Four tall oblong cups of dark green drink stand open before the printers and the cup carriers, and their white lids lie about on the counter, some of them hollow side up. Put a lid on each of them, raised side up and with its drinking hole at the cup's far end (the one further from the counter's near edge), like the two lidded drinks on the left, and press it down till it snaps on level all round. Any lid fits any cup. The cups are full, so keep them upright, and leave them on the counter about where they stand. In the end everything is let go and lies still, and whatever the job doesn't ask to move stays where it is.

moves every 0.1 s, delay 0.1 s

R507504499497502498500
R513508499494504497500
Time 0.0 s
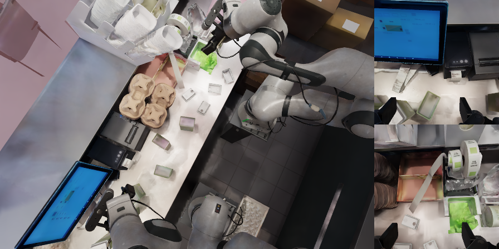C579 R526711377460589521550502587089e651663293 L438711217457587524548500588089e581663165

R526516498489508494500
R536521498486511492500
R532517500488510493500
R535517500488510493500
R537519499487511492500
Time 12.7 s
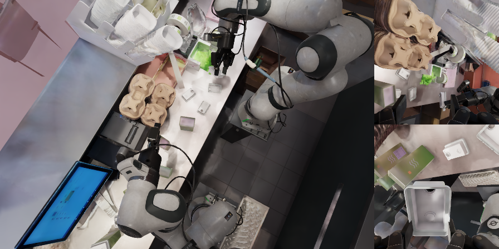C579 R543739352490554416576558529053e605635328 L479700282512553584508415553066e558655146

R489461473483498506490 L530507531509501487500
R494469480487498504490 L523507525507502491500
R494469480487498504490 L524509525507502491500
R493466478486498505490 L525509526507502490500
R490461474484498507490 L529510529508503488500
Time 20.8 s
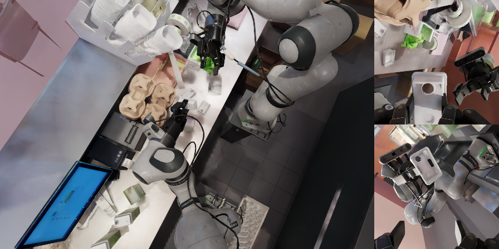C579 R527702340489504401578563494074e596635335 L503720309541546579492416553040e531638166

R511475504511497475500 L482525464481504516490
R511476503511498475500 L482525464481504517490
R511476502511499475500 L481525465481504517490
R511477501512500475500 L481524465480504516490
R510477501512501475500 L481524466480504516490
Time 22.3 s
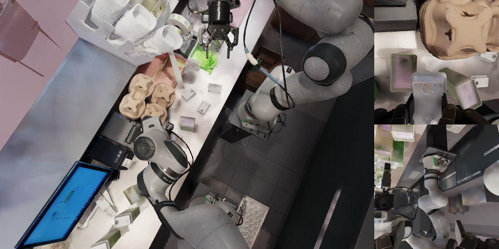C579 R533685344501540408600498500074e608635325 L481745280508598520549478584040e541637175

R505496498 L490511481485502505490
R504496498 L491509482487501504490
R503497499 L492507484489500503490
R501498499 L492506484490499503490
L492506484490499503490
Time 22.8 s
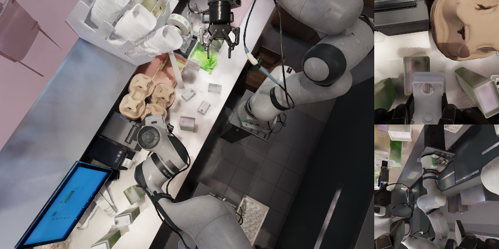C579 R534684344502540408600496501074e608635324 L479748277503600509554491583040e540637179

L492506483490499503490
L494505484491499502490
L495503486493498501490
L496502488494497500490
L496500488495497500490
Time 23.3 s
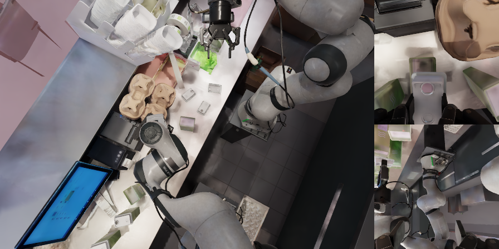C579 R534684344502540409600496501074e608635324 L478750275500600504557496582040e540636181

L497500488495497500490
L497500488495497500490
L497500491496497500490
L498500495497498500490
L499500498
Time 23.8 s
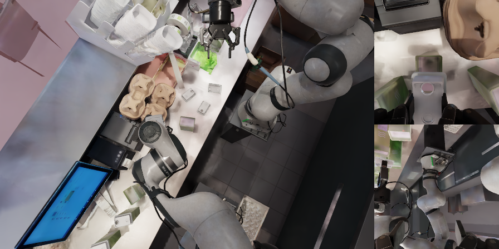C579 R534684344502540409600496501074e608635324 L477750273500600501555499584040e540636181

hold
hold
hold
hold
hold
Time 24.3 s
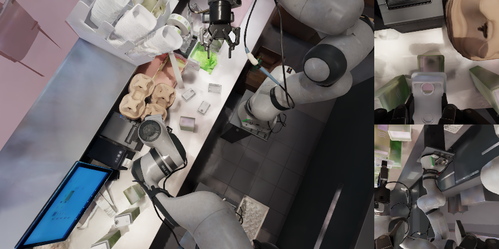C579 R534684344502540409600496501074e608635324 L477750272500600499554501584040e539636182

hold
L495502503
L489504506
L489504507501500501490
L489507508
L490510509
L491511508
L491511508
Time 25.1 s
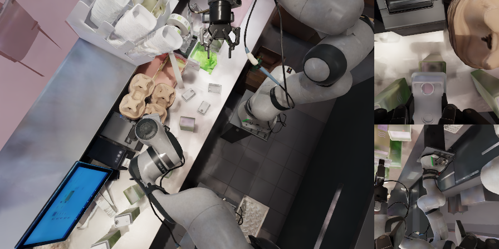C579 R534684344502540409600496501074e608635324 L474752273500600499554501584040e536635185

L492509507
L494508506502501501490
L496509505
L497509505502502502490
L497507504502502502490
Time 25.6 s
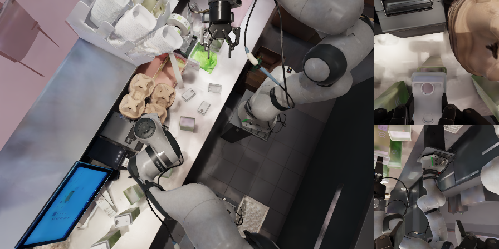C579 R534684344502540408600496501074e608635324 L473754275500600499554501584040e534635187

L497506503
L497504502
L497503502
L497502501
L498502501
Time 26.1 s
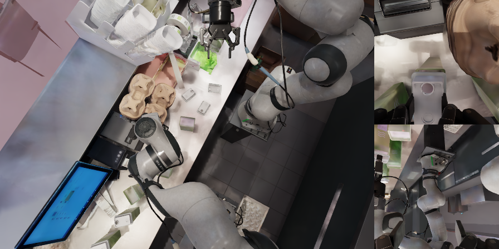C579 R534684343502540408600496501074e608635324 L472755275500600499555501584040e533635188

L498503500
L499503499
L500502498
hold
hold
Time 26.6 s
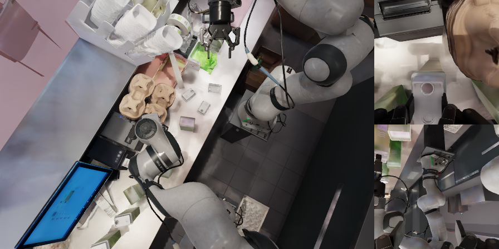C579 R534684343502540408600496501074e608635324 L472756275499600500555501584040e533635188

hold
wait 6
L500501500
L501503500
L501506500
L501508500
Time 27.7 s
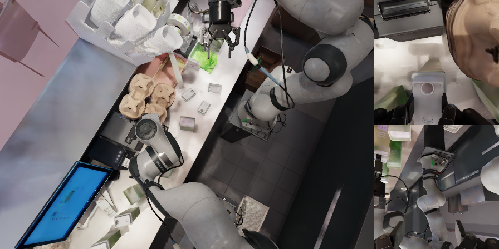C579 R534684343502540408600496501074e608635324 L472756275499600500555501583040e533635188

L501510500
L501512501
L502519499499499498490
L503526498498499497490
L505533496497499496490
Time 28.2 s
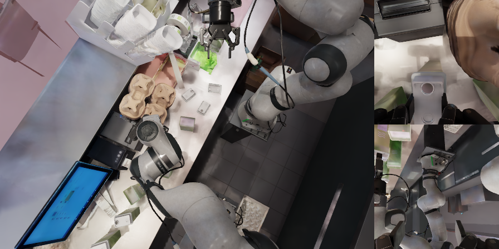C579 R534684343502540408600496501074e608635324 L472758275498600501555500583040e533635188

L507538494496499495490
L507537494496499495490
L507533493496499495490
L506532492496499495490
L506532492496499495490
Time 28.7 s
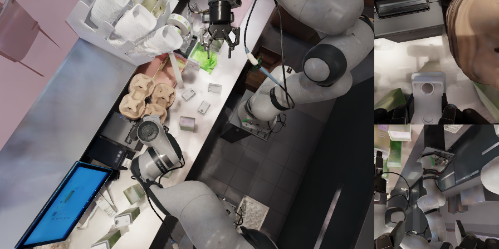C579 R534684344502540408600496500074e608635324 L472760275498600501556500583040e532635189

L506532492496499495490
L504517495497499496490
L502501499499499498490
L502502499
L502503498
L502503498
L502503498
L502503498
L502503498
L502503498
L502503499
L502503499
L502503499
L502503499
L502503500
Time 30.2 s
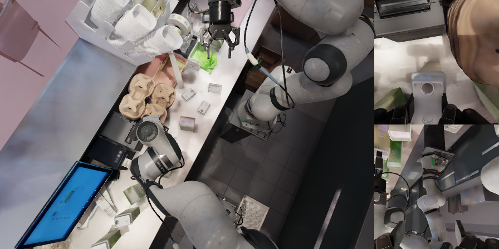C579 R534684344502540408600496501074e608635324 L471760275498600501555500584040e532635189

L502503500
L502503500
L502503500
L502502500
L502502499
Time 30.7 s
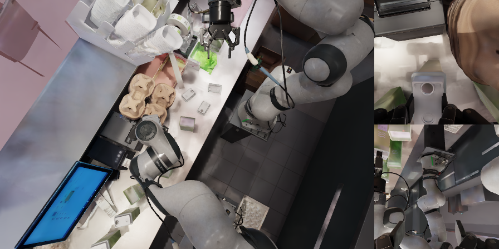C579 R534684344502540408600496501074e608635324 L472760275499600501555500584040e532635189

L502502499
L502502499499500500527
L502501499499500500527
L502500499499500500527
L501499500500500500526
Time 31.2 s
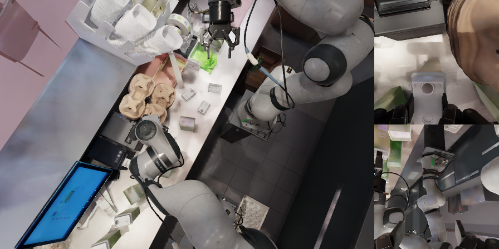C579 R534684344502540408600496501074e608635324 L472761274501600499555500584049e531635190

R502500503502501497500 L499490503501500501517
R503500505504502494500 L498481504502500502508
R504500507508504488500 L502466510502500503500
R506500509511506482500 L506453515503500503500
R506500508511505483500 L506454516504500504500
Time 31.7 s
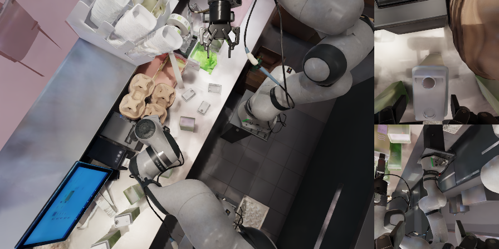C579 R534685345502543410599490497074e608635324 L474759274503600496555501584067e532635190

R506500507512505484500 L517462522504500504500
R507500506512506484500 L526473527504499504500
R508500507513507483500 L535480532503498504500
R508500506511506487500 L527484527503498504500
R508500506511506487500 L527487528503498504500
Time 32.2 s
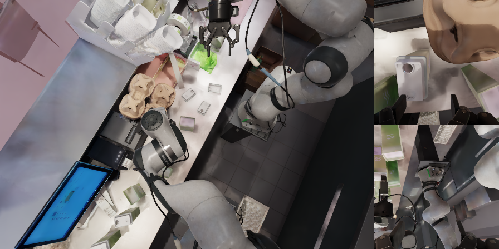C579 R534685346504550414597476491074e609635323 L482752280503600497556501583067e534635188

R508501507512507486500 L528491530503498503500
R509501507513508485500 L532494535503498503500
R508500506511506488500 L525494531503498503500
R508500506511506488500 L527495534503498503500
R508500507512507487500 L528497537504497503500
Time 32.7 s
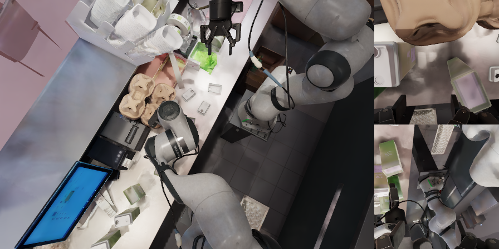C579 R535685347506558419592465481074e610636321 L494753287502600496556502583067e534635190

R508501508513509485500 L532498541504497503500
R507500507511507488500 L525497536505498503500
R508500507511508488500 L525497537505498503522
R508500508512509487500 L526498539505498503522
R508500509513510486500 L531499542505498504519
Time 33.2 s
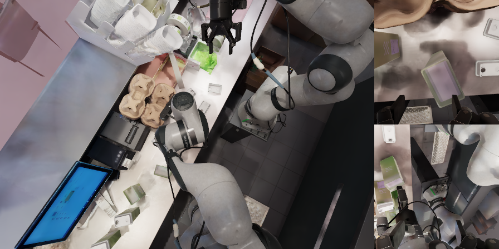C579 R536685349507565424585456471074e611636319 L505755294503600496555502584075e532635194

R508499507511508489500 L524497537505499504510
R508499507511508489500 L525498538505499504500
R508500508512509488500 L526498540505499504500
R508500508513510487500 L531499543505498504500
R507500507511508489500 L525497538505499504500
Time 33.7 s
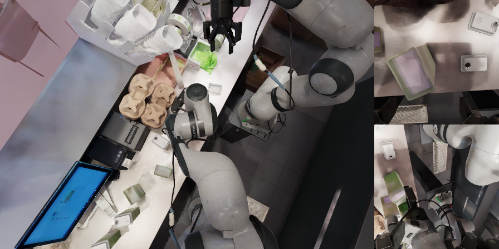C579 R537685351509571430577450459074e611636317 L516758303503600495554502584089e529636201

R507499507512509490500 L526500540505499503500
R508499508512510489500 L527503542505499503500
R509499509514511488500 L531506545506498503500
R508499508511509490500 L526503540506498502500
R508499508512510490500 L523510540506499502500
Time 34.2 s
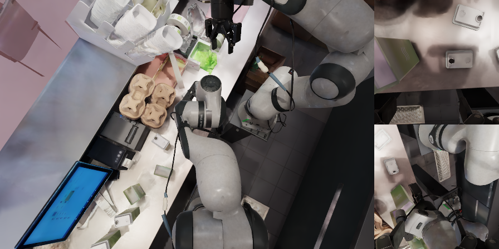C579 R538685352511578438565447446074e612636314 L528762312501600495554504584089e522638211

R508500508513511490500 L519516541506499502500
R508500509514512489500 L520523543506499502500
R507499507511509491500 L517516538506498501500
R508499507512510491500 L510521535506498500500
R508499509513512490500 L502526534506498501500
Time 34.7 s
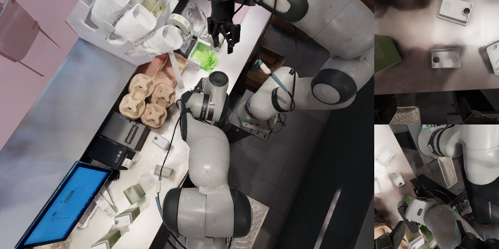C579 R538685353512583445554448434074e613637311 L534772319501600494553504584089e515643223

R508499510514513490500 L497527532506499502500
R509499510515514490500 L495529530506499501500
R509499509516514490500 L495526529506499501500
R509499509515514490500 L495521528507498501500
R508500507512510493500 L497509526507499502500
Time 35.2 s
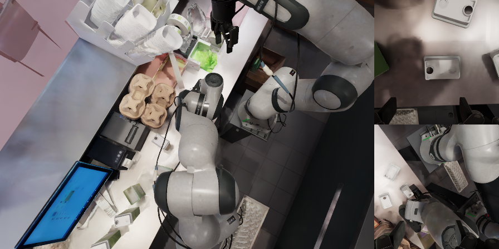C579 R539685356513588454541453422074e613638308 L531785322502600494553505585089e510649232

R508501507510509494500 L498505525507499502500
R508501508508507495500 L498501524507499503500
R508502508507507495500 L498500524507499503500
R508502507507506495500 L498500524508499502500
R508502506506505496500 L499498523508499502500
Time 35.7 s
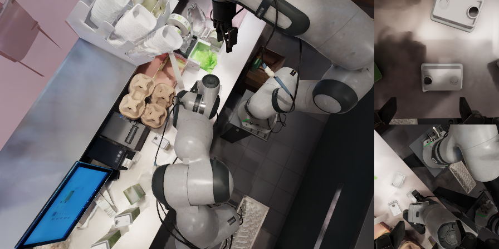C579 R540685357514590459532457415074e614638306 L529792323502600493552505585089e508653237

R507501505506504497500 L499497523507499502500
R507501504505504497500 L499496522507500502500
R507501504505503497500 L499496523507500502500
R507501504504503497500 L499496523508500502500
R506502502503502498500 L500494522508500502500
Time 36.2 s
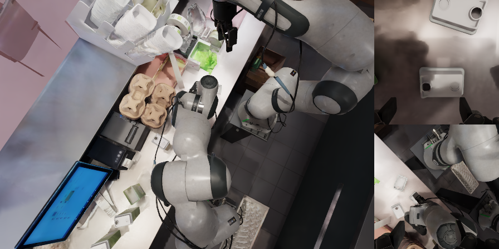C579 R541685358515591462529459413074e614638305 L528796324502600493552505585089e507655239

R504501501 L501491522507500502500
R502501500 L501488521507499503500
L501487521507500503500
L501487521507500503500
L501487520507500503500
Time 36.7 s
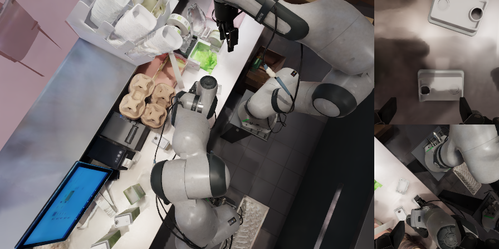C579 R542685358515592463527460412074e614639304 L528797325502600494552504585089e507655240

L501488516506499502500
L500491510504499501500
L499494504
L497496500
L498497498
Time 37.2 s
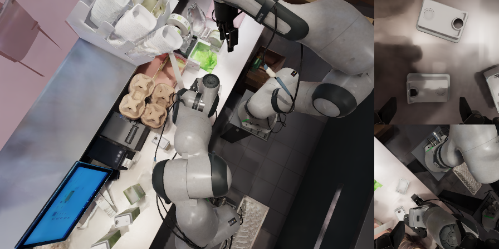C579 R542685358515592463527460412074e614639304 L529794330501600500552500586089e508655240

L499498497
L500499496
L500500496
L500500496
L500500496
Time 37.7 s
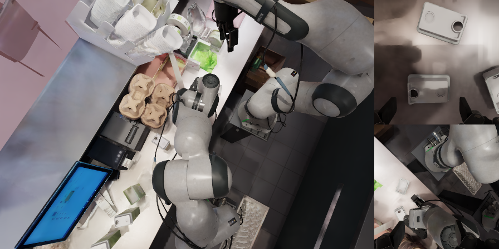C579 R542685358515592463527460412074e614639304 L528794330500600500552500586089e508655239

L500500498
hold
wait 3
L500509500500499500500
L500518501500498501500
L500526501
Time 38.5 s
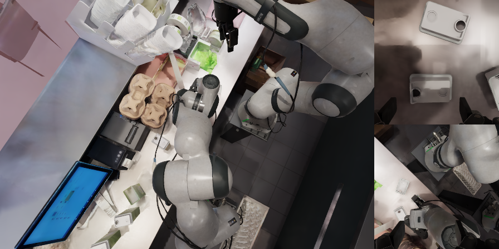C579 R542685358515592463527460412074e614639304 L528794329500600500551500586089e508655239

L502532502
L503531503
L503528504
L503520505
L502514506
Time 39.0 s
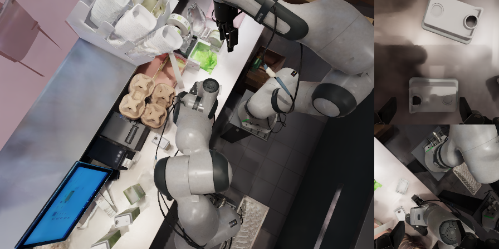C579 R542685358516592463527460412074e614639304 L528801328499600500550501587089e508657242

L502510507
L502508508
L502508507
L502508507
L502508507500501499460
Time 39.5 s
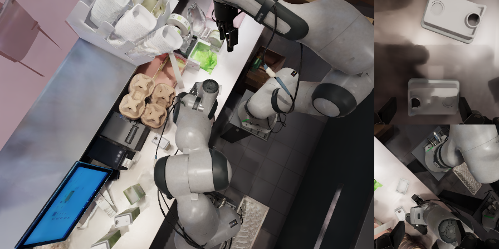C579 R542685358515592463527460412074e614639304 L528803328499600500550501587089e508658243

L502507506500500499460
L501505504500500499460
L500502502500500500460
L500499499499500500460
L500499498499500500460
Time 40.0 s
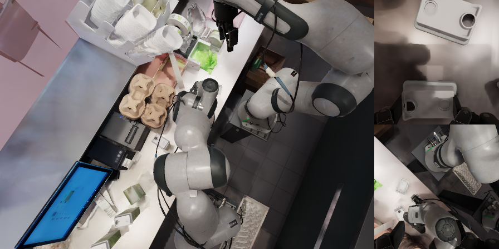C579 R542685358515592463527460412074e614638304 L528804330499600500550500587070e508660245

L500491498499500500460
L500483498
L500467497499502500490
L500452495499504500490
L500433491498511500490
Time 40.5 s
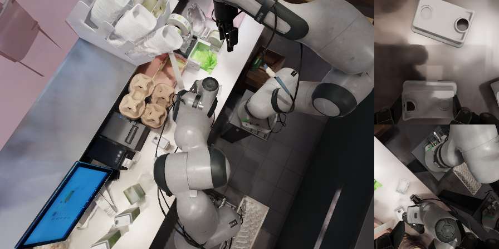C579 R542685358515592463527460412074e614638304 L529801332500600501550499587070e508658243

L498420488498518500490
L497414486497523501490
L496413483497526501490
L496416481497528501490
L496418479497529500490
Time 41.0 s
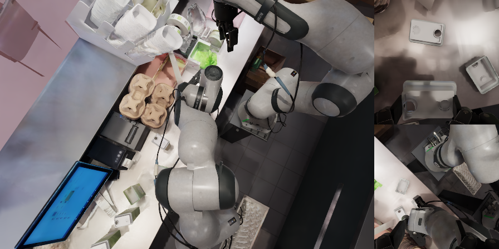C579 R542685358515592463527460412074e614638304 L528773334499600502570499571070e512648231

L489424470497529500490
L483429461497529500490
L477447452497527500490
L473465445497524500490
L473480441497522501490
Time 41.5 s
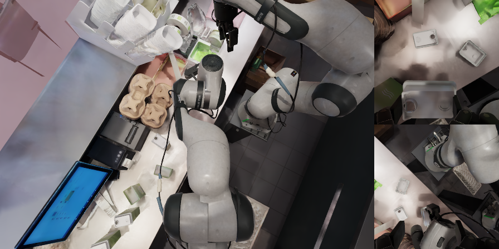C579 R542685358515592463527460412074e614638304 L522749328500600502589499545070e519640215

L472493439497522501490
L471500438498522501490
L475502445498519500490
L476503449499519500490
L479504454500519500490
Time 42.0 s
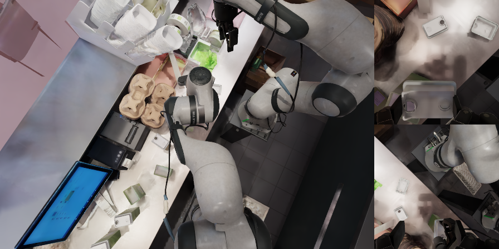C579 R542685358515592463527460412074e614638304 L513748315500600500597500524070e526636204

L482504459500519500490
L489503468500513500490
L492503471500513500490
L494503474501513499490
L494503475501514499490
